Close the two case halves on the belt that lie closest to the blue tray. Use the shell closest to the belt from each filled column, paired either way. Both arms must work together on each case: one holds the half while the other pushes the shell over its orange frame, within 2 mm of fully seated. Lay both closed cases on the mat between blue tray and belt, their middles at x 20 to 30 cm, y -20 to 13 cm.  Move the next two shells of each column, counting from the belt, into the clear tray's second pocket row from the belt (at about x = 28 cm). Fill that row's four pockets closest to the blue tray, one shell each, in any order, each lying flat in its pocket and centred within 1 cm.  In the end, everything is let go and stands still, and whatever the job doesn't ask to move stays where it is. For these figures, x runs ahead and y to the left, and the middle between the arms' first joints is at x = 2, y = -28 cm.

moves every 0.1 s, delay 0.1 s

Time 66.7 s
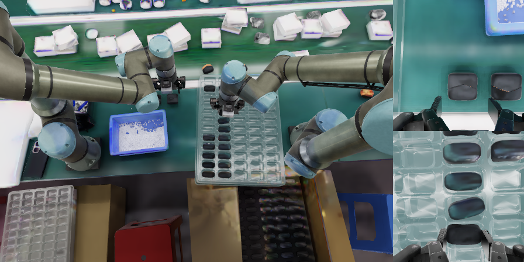C572 R527745354500600500400500507051 L467744379500600500400500494067

R500483500
R500483500
R499483501
R499489501
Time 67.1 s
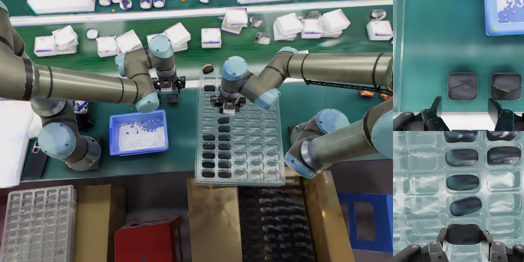C572 R527739354500600500400500507051 L467744379500600500400500494067

R499495500
hold
hold
R502500507
R510500525500499500490
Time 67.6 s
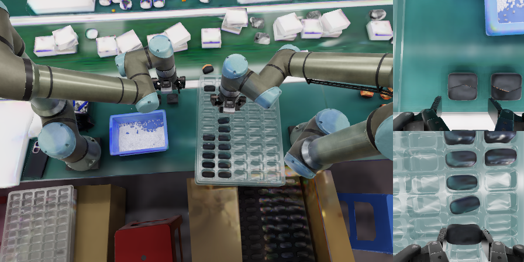C572 R527738354500600500400500507051 L467744379500600500400500494067

R521500548500498500490
R532501563500497500490
R538501565500497500490
R537501556500497500490
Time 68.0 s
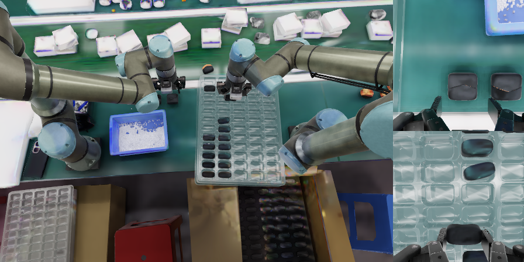C572 R537738374500600500400500504051 L467744379500600500400500494067

R527500537
R513500516
R504500503
hold
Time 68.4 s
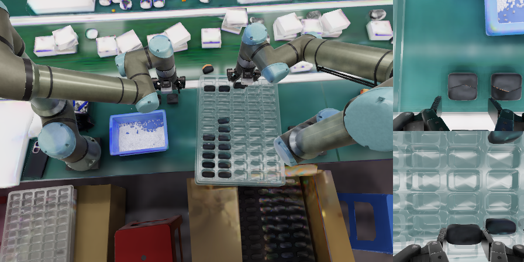C572 R544738383500600500400500503051 L467744379500600500400500494067

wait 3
R500505500
R501510500
R501509500
R501508500
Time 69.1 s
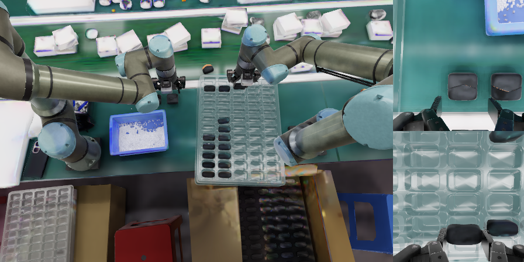C572 R544740383500600500400500503051 L467744379500600500400500494067

R500509500
R500511500
R500510500
R500509500
